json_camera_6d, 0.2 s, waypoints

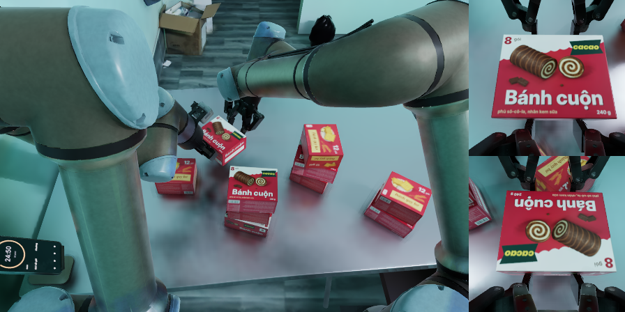R 3 -78 1050, -31 78 54, -70 -57 43, 48. L -81 -13 1003, 30 32 90, 70 57 -43, 48. Camera 884, 0 -61 -79
{"right": {"position": [0.003, -0.078, 1.050], "rotation": [-0.647, 0.244, -0.722, -0.698, -0.570, 0.433], "gripper": 0.048}, "left": {"position": [-0.081, -0.013, 1.003], "rotation": [0.647, -0.760, 0.055, 0.702, 0.566, -0.432], "gripper": 0.048}}

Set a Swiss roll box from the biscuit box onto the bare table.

{"right": {"position": [0.021, -0.084, 1.069], "rotation": [-0.598, 0.282, -0.750, -0.750, -0.527, 0.400], "gripper": 0.049}, "left": {"position": [-0.055, -0.017, 1.018], "rotation": [0.640, -0.766, 0.056, 0.710, 0.562, -0.425], "gripper": 0.049}}
